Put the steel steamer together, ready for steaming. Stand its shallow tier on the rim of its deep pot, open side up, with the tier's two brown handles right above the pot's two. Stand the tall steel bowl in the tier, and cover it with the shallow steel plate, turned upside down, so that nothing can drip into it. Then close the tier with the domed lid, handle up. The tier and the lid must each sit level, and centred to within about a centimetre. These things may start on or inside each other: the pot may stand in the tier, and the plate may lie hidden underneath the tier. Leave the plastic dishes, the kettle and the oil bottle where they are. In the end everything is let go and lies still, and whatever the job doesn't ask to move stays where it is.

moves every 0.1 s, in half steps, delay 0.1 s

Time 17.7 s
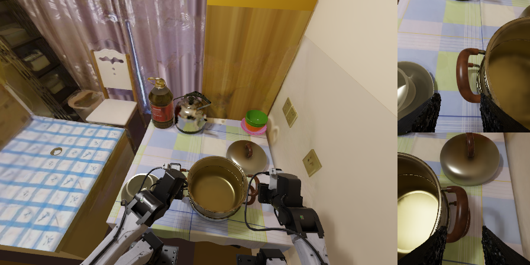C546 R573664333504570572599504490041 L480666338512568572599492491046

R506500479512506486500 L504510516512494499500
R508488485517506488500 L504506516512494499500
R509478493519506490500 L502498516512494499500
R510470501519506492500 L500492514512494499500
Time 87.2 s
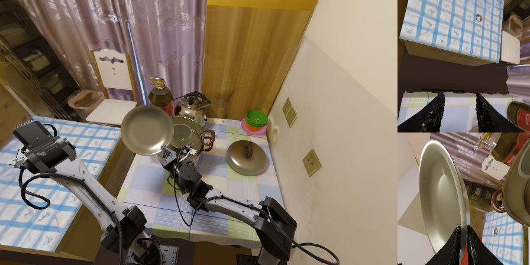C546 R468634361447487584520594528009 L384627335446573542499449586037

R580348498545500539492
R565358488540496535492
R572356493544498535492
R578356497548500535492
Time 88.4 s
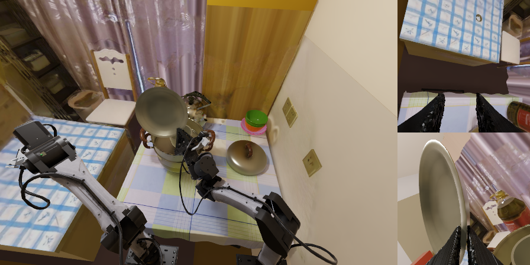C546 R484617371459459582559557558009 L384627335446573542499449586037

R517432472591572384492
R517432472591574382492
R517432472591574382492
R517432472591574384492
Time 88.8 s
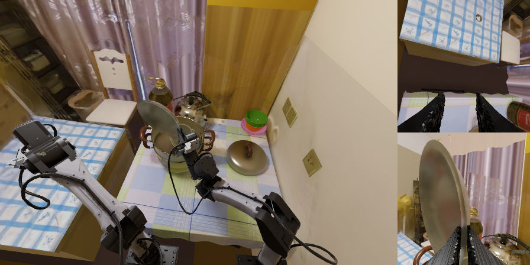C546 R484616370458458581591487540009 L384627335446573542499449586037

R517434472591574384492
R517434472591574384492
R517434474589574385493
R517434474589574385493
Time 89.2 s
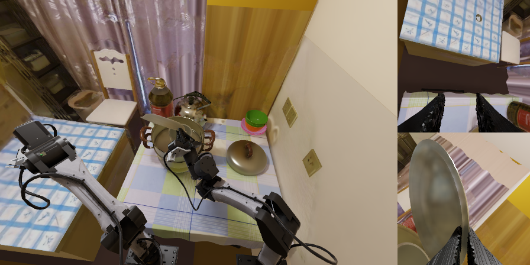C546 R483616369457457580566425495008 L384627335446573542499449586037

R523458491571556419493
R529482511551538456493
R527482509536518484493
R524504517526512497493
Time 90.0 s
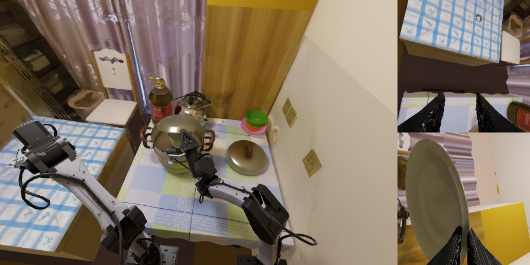C546 R485627378461457582514410459008 L384627335446573542499449586037

R513490488520494516493
R512480482522492516493
R514474482522492517493
R512478482522492517493
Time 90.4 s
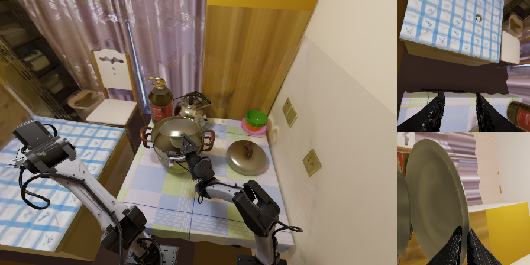C546 R485636380462458582513410459008 L384627335446573542499449586037

R508484485520492514493
R508476485518492514493
R510464483518492514493
R510460483516492512493
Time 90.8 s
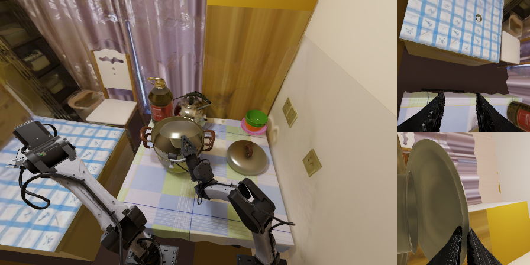C546 R485640381462457582513410458008 L384627335446573542499449586037

R508464483513494510493
R506472485509494509493
R505476487507494507493
R503480488505494505493
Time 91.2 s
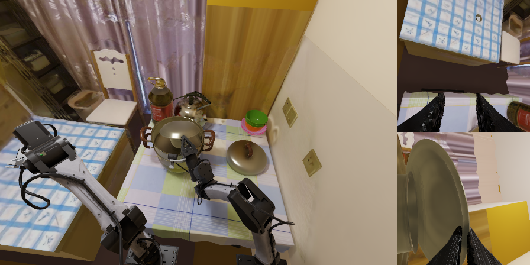C546 R485640381462457582513410458008 L384627335446573542499449586037

R501480490505496505493
R503478490505496505493
R503472488507496507493
R505470487507494509493
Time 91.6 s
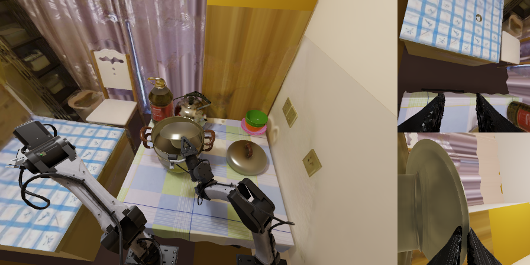C546 R485642381462459583512409460008 L384627335446573542499449586037

R505468487509494509493
R504466485509496509493
R504466485509496509493
R504466485509496509493
R507466487509496509493
R507466487509494509493
R505466487509494509493
R504466485509494509493
R504466485509496511493
R504466485509496511493
R509444475514492516493
R514424464521488524493
R510438467517490522493
R509450471513490521493
R506472479508492517514
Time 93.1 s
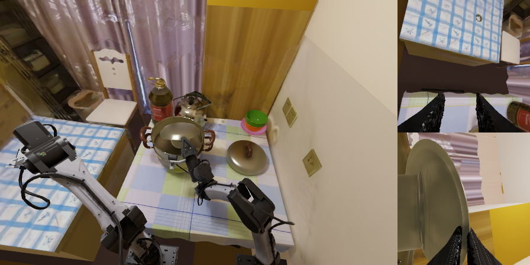C546 R485642381462459583512409461008 L384627335446573542499449586037

R502490486504494516506
R504498483491496509508
R504510483474496501500
R504512481468496500500
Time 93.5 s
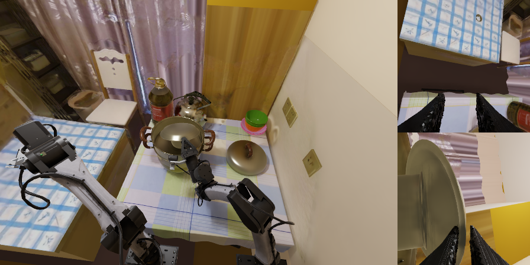C546 R485645381461462584512408463016 L384627335446573542499449586037

R508488479470496502500
R512470478477498507500
R510476479477496507500
R506482479474496505505
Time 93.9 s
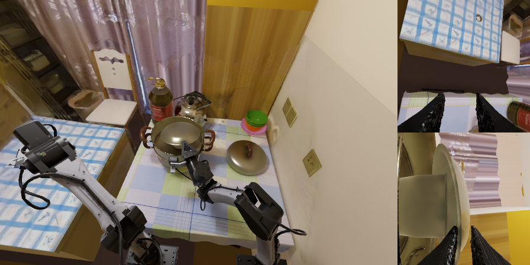C546 R485649380460477589507403479017 L384627335446573542499449586037

R504482479474496505505
R504472481475496507505
R502462482477496509500
R502460486475496507500
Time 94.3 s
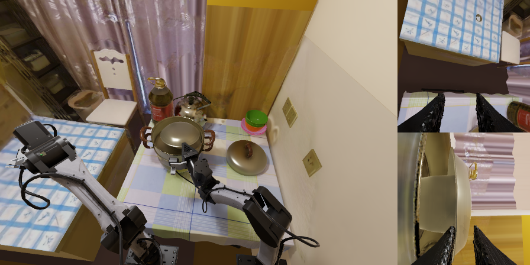C546 R485652378459492591503400493024 L384627335446573542499449586037

R503454490475496509500
R503452492475496509507
R503454492473494507507
R503458494471494508509
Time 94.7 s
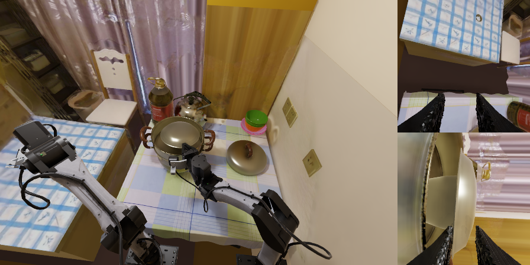C546 R486652378459507591500400508029 L384627335446573542499449586037

R503460492468494506506
R503468492466494506508
R503478494464494504505
R502492496462494503508
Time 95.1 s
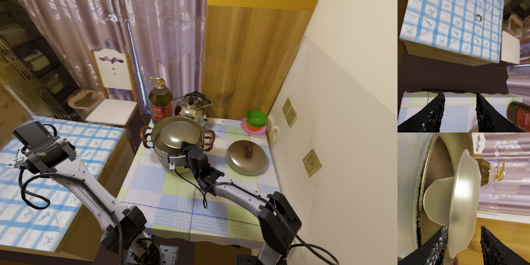C546 R485652379459523589497403523040 L384627335446573542499449586037

R500504498462494499505
R500508498460496499508
R500516496459496497506
R501526494457496497507
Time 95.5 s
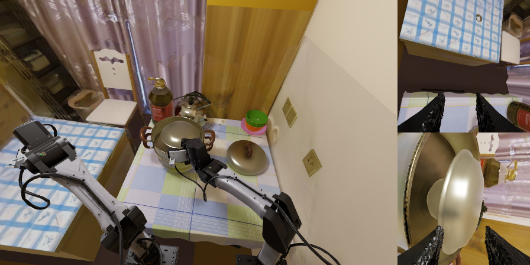C546 R485649379460536584494407537050 L384627335446573542499449586037

R505528489457496497500
R506520485462498499500
R508514481468498498500
R510482469478496505500
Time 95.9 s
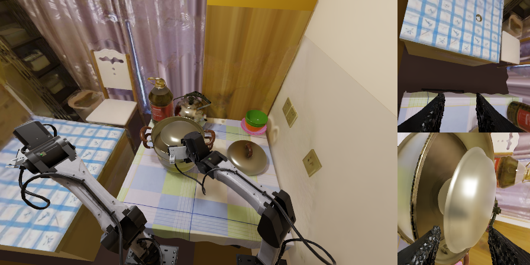C546 R486651379461550577491414551055 L384627335446573542499449586037

R513452460487496510500
R518456450491498509500
R523452439495498509500
R538432443502502520500
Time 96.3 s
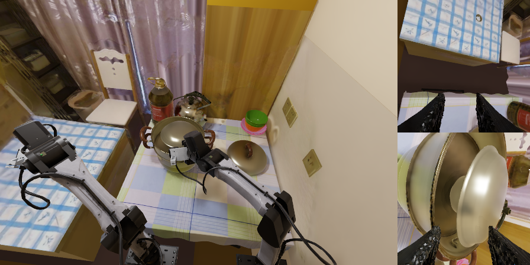C546 R488652376463557573488419557055 L384627335446573542499449586037

R551426452508508529500
R561452471507514541500
R561470489508520553500
R567486504509524561500
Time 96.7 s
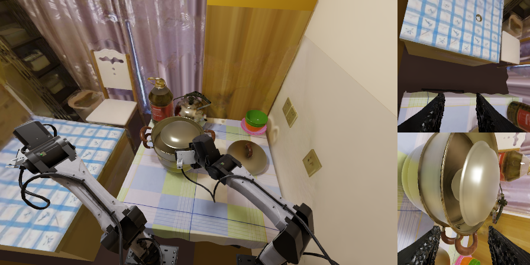C546 R497648369462554575496418557055 L384627335446573542499449586037

R566484512510526565500
R562476513514522567500
R560466515516522569500
R542454511517514558500
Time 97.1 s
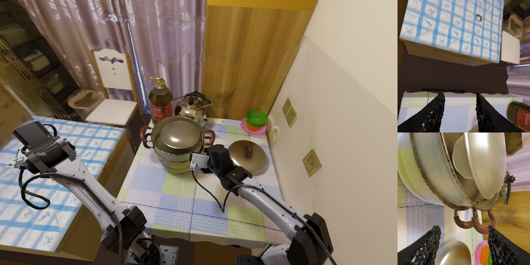C546 R511657370465548581521420556055 L384627335446573542499449586037

R542456511519514556500
R546462511519514556500
R547470506516512550500
R552472510516512550500
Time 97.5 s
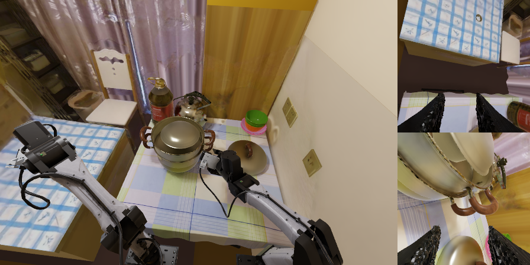C546 R521661372467539586542424550055 L384627335446573542499449586037

R554470512520512552500
R554470510520512548500
R552478510518510546500
R548480512518510546500
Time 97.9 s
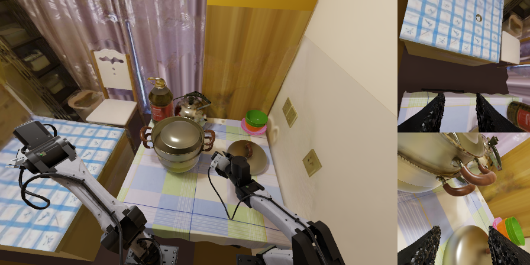C546 R532667374472534590558432544055 L384627335446573542499449586037

R552490514517510544500
R536488512514506537500
R538492514515506539500
R540496513515508539500
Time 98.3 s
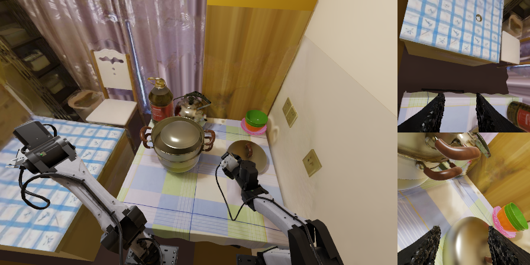C546 R542670376476527593571440536055 L384627335446573542499449586037

R550504512513510539500
R531494508512504533500
R523484507514502531500
R517480506515500528500
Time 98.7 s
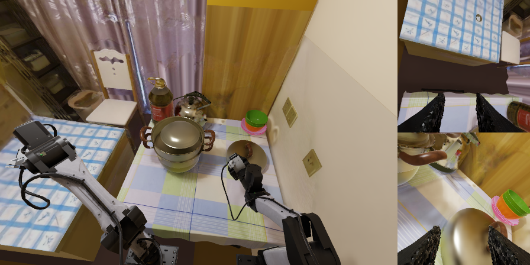C546 R551675378481523595581449529055 L384627335446573542499449586037

R519488504513502527500
R519492504511502525500
R512488503511500521500
R510484503510498519500
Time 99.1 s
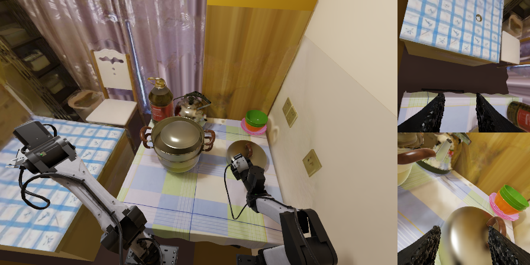C546 R555676379484520597586455524055 L384627335446573542499449586037

R508486501510498519500
R508490501508498517500
R506492499508498515500
R502488498508496513500
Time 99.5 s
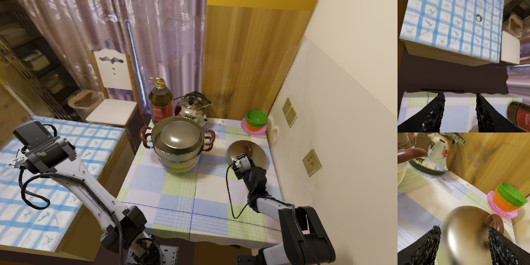C546 R558677379485518597589459521055 L384627335446573542499449586037

R498486498507496511500
R494486499507494509500
R494488499505494509500
R492486499505494505500
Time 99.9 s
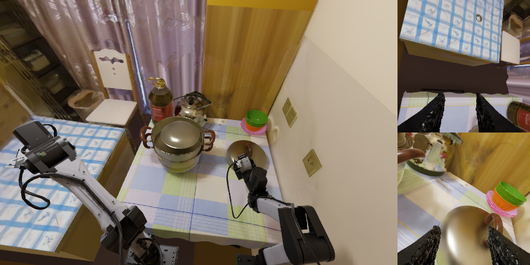C546 R559677379486517598590460520055 L384627335446573542499449586037

R492484499504496503500
R492484499506496503500
R492484499506496503500
R494484499504496503500
R494484499504496503500
R494484499504496503500
R494484499504496503500
R494484499504496503500
R492484499504496503500
R492484499504496503500
R494484499504496503500
R494484499504496503500
R494484499504496503500
R492484499504496503500
R517492506505500511500
R544502511506506519500
R563516523506512530500
R570524528506514537500
R545512521510508533500
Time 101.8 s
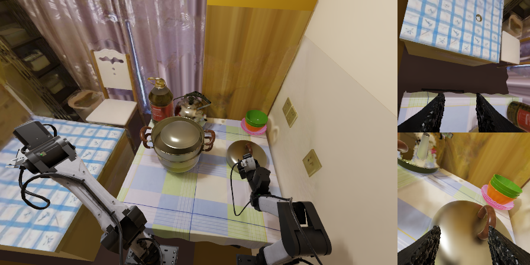C546 R567681381491517598593467514055 L384627335446573542499449586037

R539502526515508539500
R540496533517512542500
R549504540516516546500
R554500546518518548500
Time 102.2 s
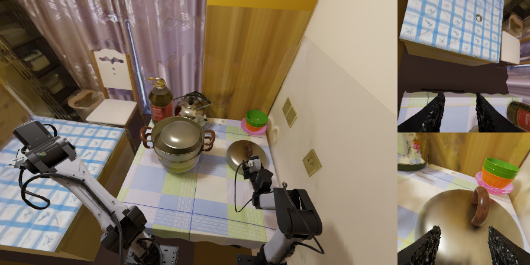C546 R575689384497518598598483506055 L384627335446573542499449586037

R540484562520512536500
R527474571519506524500
R513468559518502514500
R508470551513500509500
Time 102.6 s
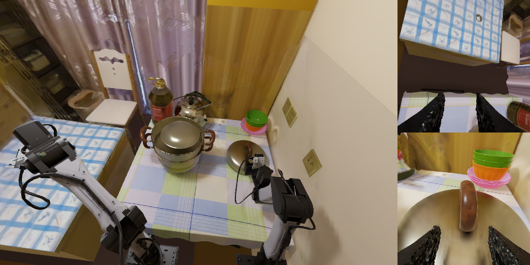C546 R581693393501515599600497499055 L384627335446573542499449586037

R507482541509500507500
R505490544507500505500
R504498538505500505500
R503502528
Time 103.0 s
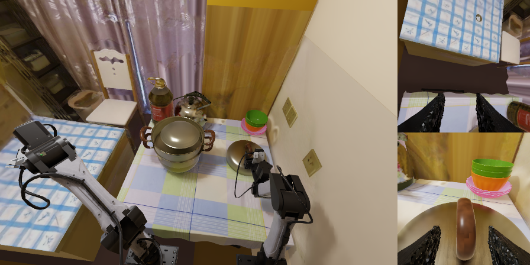C546 R581690400501511599600499499055 L384627335446573542499449586037

R501502524
R501500522
R501502524
R499506524
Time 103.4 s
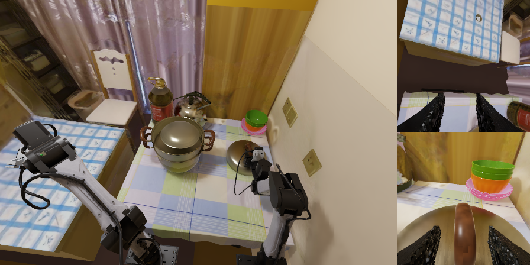C546 R582690403501510600600499499055 L384627335446573542499449586037

R499508524
R498506518
R499504512
R499502508
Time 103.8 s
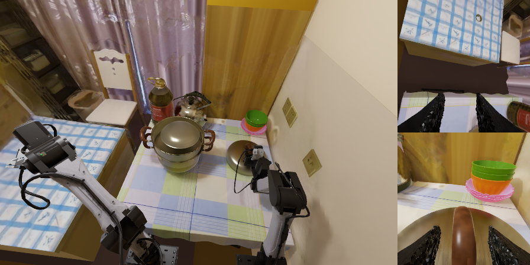C546 R582690405501510600600499499055 L384627335446573542499449586037

R499502508
R497502508
R497502508
R499502508
R499500508
R499500508
R499502508
R499500508
R499500508
R499500508
R498494504502500502460
R500486500504500500460
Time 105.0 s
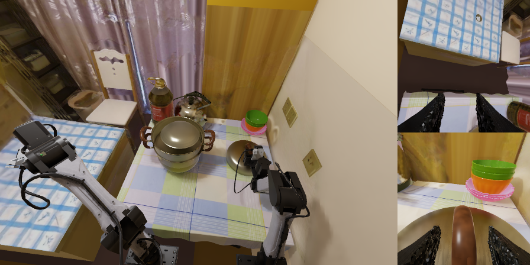C546 R582691405501510599600499499045 L384627335446573542499449586037

R500486500502500500465
R500488500502500500485
R500486500504500500487
R500484500504500500487
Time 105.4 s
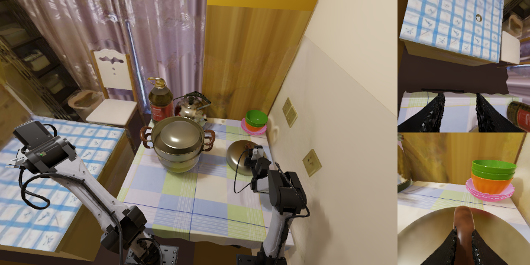C546 R582690405501510599600499499014 L384627335446573542499449586037

R500484500504500500487
R498484500
R500452502510500499490
R501422506518500498490
R501392508522500497490
R499364510526500497490
R497334508528500497490
R497338508532500496490
R499346508536500496490
